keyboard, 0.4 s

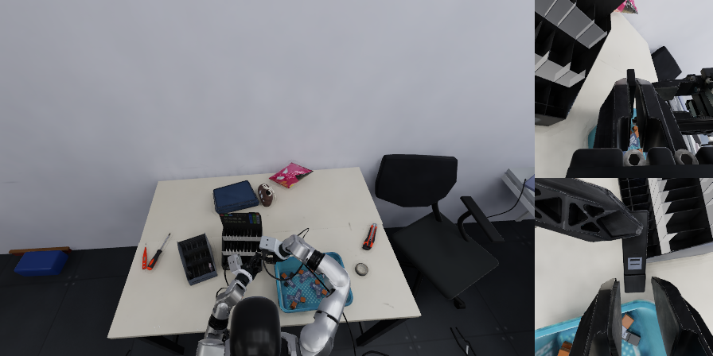R -28 932 410, -58 81 8, 16 2 99, 27. L -72 915 410, 42 24 88, 62 -78 -8, 5. Camera 1077, -3 75 66, 100 3 0

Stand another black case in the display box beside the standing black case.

R> d34 r7 s1 i21 l5 L> a39 f2 s7 k1 q6 j7 x5
